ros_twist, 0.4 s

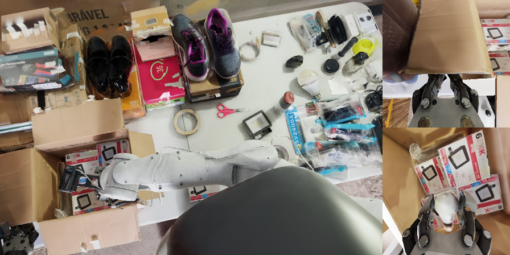R 379 243 145, 23 45 -86, 84 -54 -6, 56. L 379 484 133, 84 -21 -50, -24 -97 0, 0. Camera 184 26 1061, 25 -12 -96, -42 -91 0

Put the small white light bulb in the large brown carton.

right_twist: {linear: {x: 0.000, y: 0.001, z: -0.001}, angular: {x: 0.00, y: 0.00, z: 0.00}}
right_gripper: {position: 0.046}
left_twist: {linear: {x: 0.000, y: 0.000, z: 0.000}, angular: {x: 0.00, y: 0.00, z: 0.00}}
left_gripper: {position: 0.000}
